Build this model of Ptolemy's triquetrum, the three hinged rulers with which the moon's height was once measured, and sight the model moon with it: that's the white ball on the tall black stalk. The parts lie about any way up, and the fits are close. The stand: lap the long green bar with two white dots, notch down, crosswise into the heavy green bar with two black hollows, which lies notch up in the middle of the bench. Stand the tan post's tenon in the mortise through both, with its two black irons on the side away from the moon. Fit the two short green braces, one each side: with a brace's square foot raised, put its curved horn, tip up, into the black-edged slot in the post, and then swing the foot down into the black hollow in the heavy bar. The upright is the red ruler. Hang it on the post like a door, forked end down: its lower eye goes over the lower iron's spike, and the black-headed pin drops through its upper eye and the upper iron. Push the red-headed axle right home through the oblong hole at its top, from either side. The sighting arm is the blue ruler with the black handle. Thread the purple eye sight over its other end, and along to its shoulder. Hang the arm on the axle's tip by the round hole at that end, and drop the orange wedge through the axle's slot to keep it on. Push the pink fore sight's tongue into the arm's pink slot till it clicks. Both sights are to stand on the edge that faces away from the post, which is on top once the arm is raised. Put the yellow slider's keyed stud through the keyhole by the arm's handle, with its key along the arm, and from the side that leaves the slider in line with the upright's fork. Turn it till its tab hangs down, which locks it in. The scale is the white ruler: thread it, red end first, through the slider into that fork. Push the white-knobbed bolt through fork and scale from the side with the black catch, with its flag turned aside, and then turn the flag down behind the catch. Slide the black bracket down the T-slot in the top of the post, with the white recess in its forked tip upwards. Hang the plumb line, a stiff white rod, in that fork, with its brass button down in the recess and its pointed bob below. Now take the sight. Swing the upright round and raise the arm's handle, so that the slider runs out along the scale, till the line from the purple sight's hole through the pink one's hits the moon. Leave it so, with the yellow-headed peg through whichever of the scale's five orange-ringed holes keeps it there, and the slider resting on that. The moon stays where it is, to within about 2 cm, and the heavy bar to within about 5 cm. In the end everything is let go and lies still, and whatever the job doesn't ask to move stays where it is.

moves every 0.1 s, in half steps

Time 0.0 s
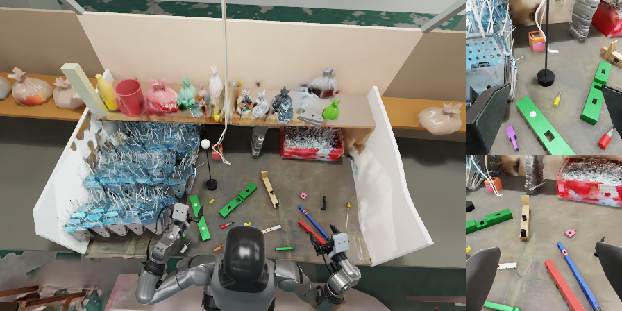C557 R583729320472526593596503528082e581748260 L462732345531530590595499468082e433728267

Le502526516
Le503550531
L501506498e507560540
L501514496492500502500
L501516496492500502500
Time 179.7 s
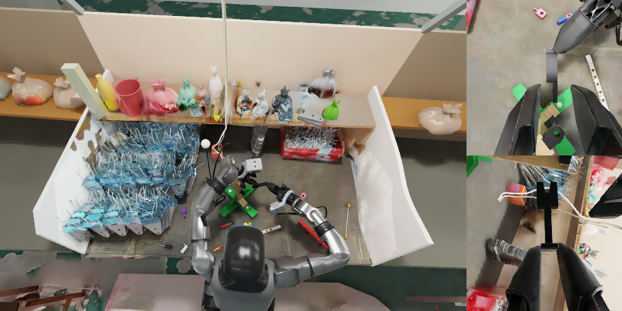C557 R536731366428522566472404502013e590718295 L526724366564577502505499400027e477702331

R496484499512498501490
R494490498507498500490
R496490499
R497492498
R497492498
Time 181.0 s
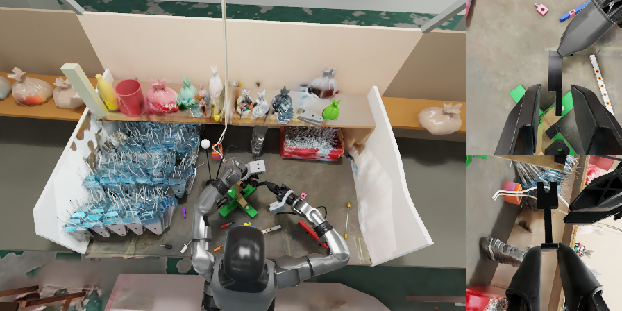C557 R536730366428520566472404499013e590718295 L530730367562578502505499400027e479704331

R498494499 L532536499
R498494499 L521524502
R498494499 L514516500
R498494499 L507508500497498498472
R498496499 L504506498497500498472
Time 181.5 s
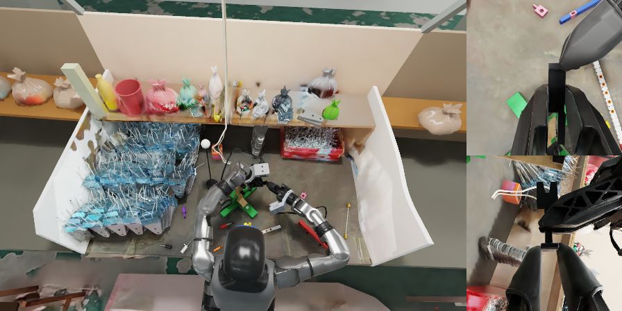C557 R536730366428520567472404498013e590718295 L533734367563578502505499400014e482707332

L501504498497500498486
L501504498498500499487
L501504498498500499487
L501504498
L501504498
L499504497
L499504497
L498504499
L500504500
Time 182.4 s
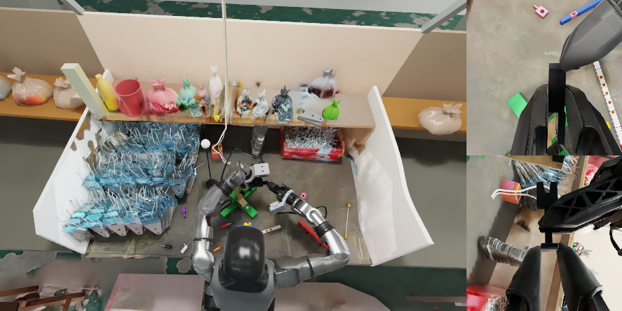C557 R536730366428520567472404498013e590718295 L533734367563578502505499400014e482707332

L501506498
L501504498
L501504498
L499504497
L499504497
L499504497
L498504499
L498504499
L499504497
L499506497
L501504498
L501506498
L500506500
L501506498
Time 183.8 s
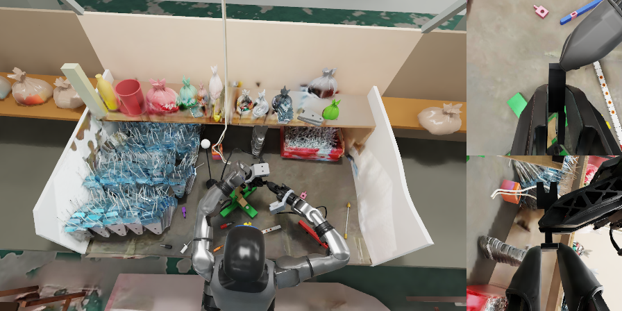C557 R536730366428519567472404498013e590718295 L533733367563578502505499400014e482707332

L501506498
L499506497
L499504497
L499506497
L499506497
R500500500500500500516 L501506498
R500500500500500500516 L501506498
R500502500500500500512 L501506498
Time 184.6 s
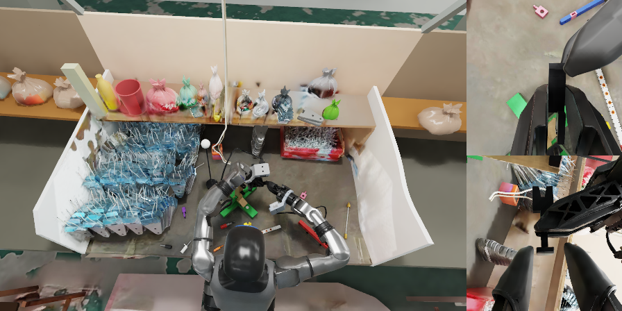C557 R535729365427518566473404497027e590718295 L534734367563578502505499400014e482707332

R503504502 L498504499
R503504502
R503504502
R503504502
R509504497
R514502493
R528498480
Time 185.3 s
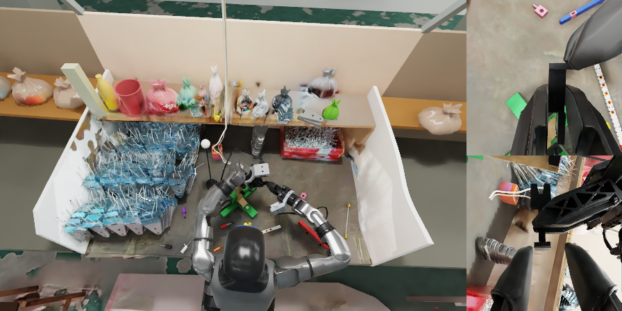C557 R537729364427518566473404496028e591717293 L533734367563578502505498400014e482707332

R539496470
R538496468
R530496472
R520498480
R516502487
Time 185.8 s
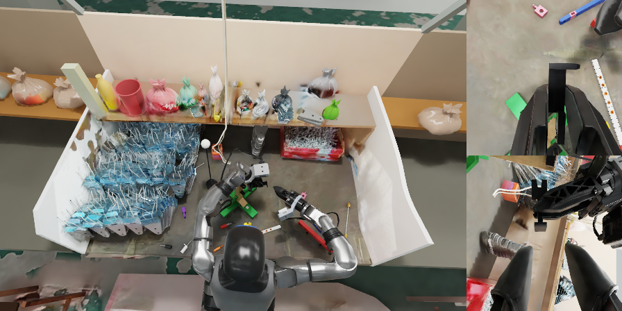C557 R543727358427518566473404496028e591711286 L533734367563577502505498400014e482707332

R511504495
R508506498
R509508501
R509508501
R508510503
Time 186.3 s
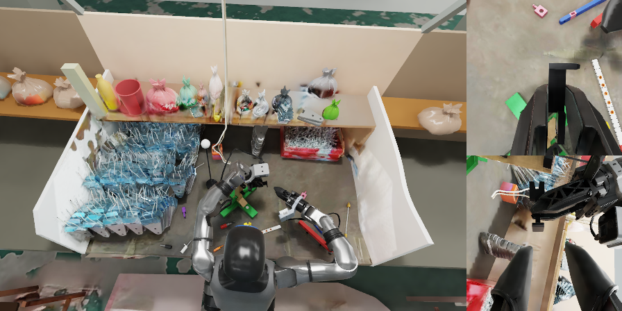C557 R543726358426517565473404495028e591710285 L533734367563577502505498400014e481708332

R509510504497504498500
R508510503497504498500
R508510503497504498500
R508510503497504498500 L499498502504502498490
R511510502497504498500 L497496505507504497490
R511510502497504498500 L491490511519510493490
R508508503 L487486516528516490490
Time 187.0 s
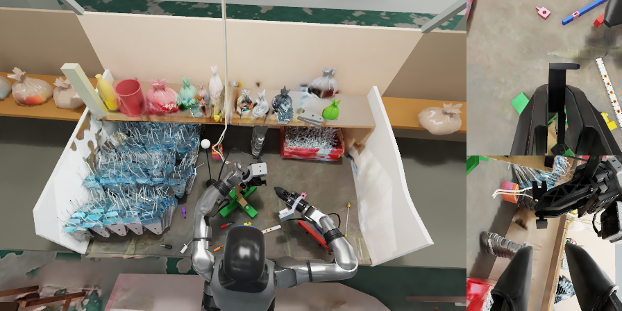C557 R543727358427518566473404496028e591710286 L531734369565575504503504400014e478709332

R502506508495502504500 L478480522542522487490
R496506514492502509500 L477474523553526485490
R481500526487502520500 L473470523562528483490
R472496534483500529500 L475468520565530481490
R464488541476502544500 L476464515568528480490
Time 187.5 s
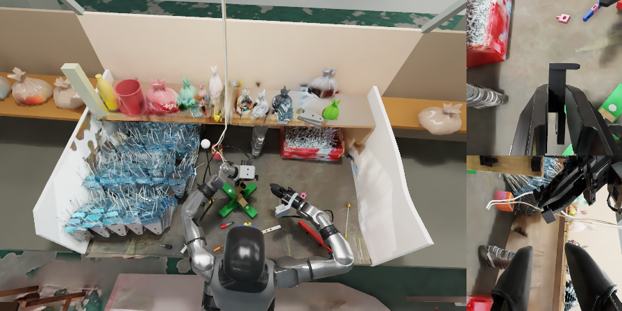C557 R538726362423511563488401503028e591716291 L523730375575563520489542410014e464714331

R461484544469504551500 L475462512569526479490
R459480540461504556500 L471460507571524480490
R460478538458504556500 L472458503571524480490
R464478536457504553500 L469458499572520478490
R468480534460502550500 L469460496572518478490
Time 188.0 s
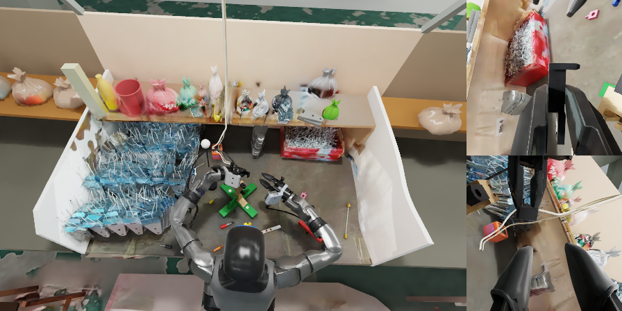C557 R528720370423495563530409529028e587724301 L515725378586537534487581443014e453721326

R474482528465502542500e480528530 L468462491571516480490
R477482523470500538500e481526526 L469464489568514480490
R485480519478502529500 L469472489561510480490
R486484514482500524500 L470478487554508483490
R491488511487500516500 L474488488545506487490
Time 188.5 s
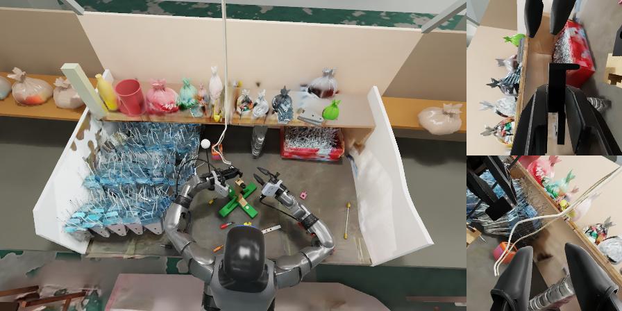C557 R523717374425489565550426545028e584728307 L509721377592511537495598482014e448726322

R493490507493500510500 L478498490537506488490
R498492503 L487512494524504492490
R497492501 L492524497515502496490
R498494499 L498522496507500497490
R498494499 L499516497
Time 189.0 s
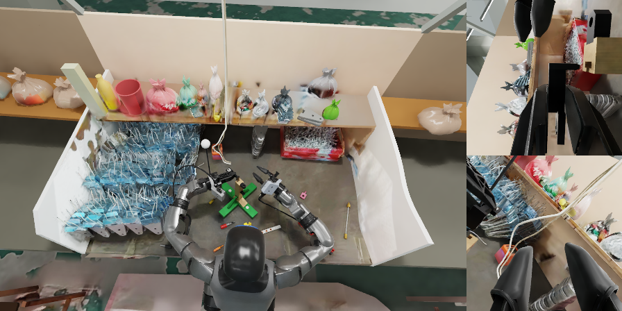C557 R523716375426488566554431548028e583728307 L505725375593501536499600499014e447729320

R498494499 L501504498
R498494499
R498494499 L501496498
R498494499 L500496500
R497494498 L501496498
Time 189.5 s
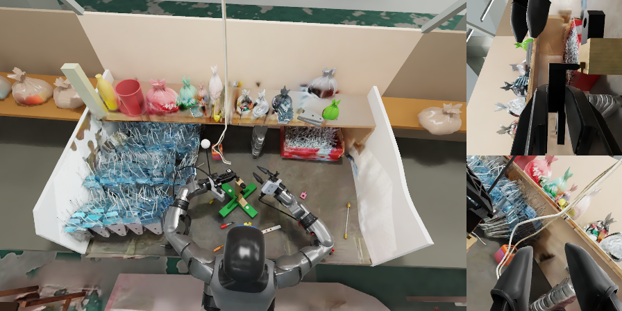C557 R523716375426488566554430547028e583728308 L505726375593501536499600499014e447730320

R497494498 L501496498
L500496500
L501494498
L501494498
L502494501
L501494498
L501494498
L500494500
L500494500
L500494500
L501494498
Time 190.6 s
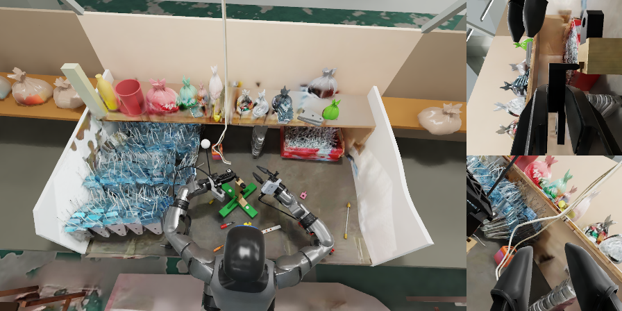C557 R522715375426487566554430547028e583728308 L505726375593501536499600499014e447730320

L501494498
L501494498
L500494500
L500494500
L500494500
L500494500
L500494500
L501494498
L501494498
L503490499
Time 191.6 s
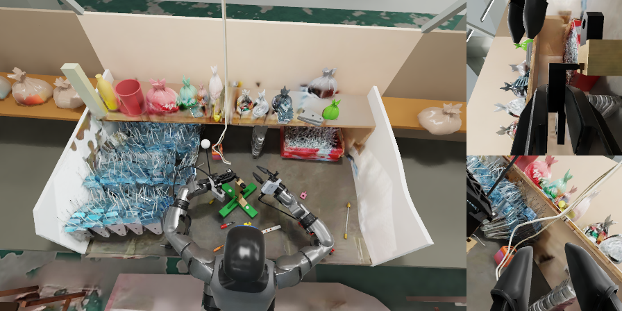C557 R522715375426487566554430547028e583728308 L506726375593501536499600499014e447730320

L503488502502502497490
L503488502
L502492501
L501494498
L503494499
L503494499
L503494499
L503494499
L503494499
L503494499
L501494498
L501494498
L501494498
L501494498
L501494498
L501494498
L501494498
L501494498
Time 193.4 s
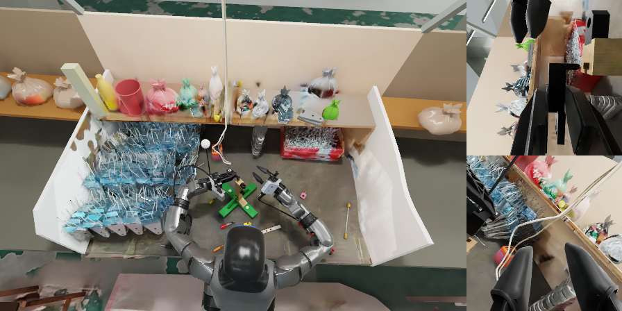C557 R522715375426487566554430547028e583728308 L506725375593500536500600500014e448730321

L501494498
L500496500
hold
hold
L499504502
L499510502
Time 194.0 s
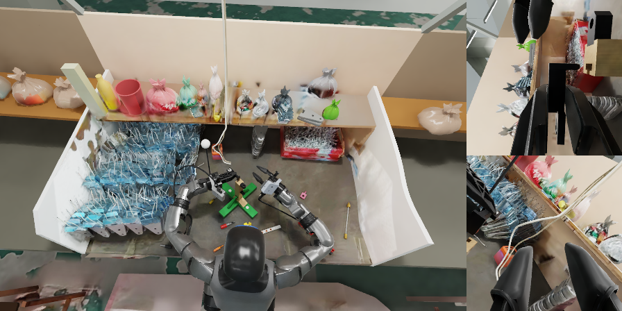C557 R522715375426487566554430547028e583728308 L506725375594499535501600500014e448730321

L499512502
L499514502
L499514502
L499514502
L499514502
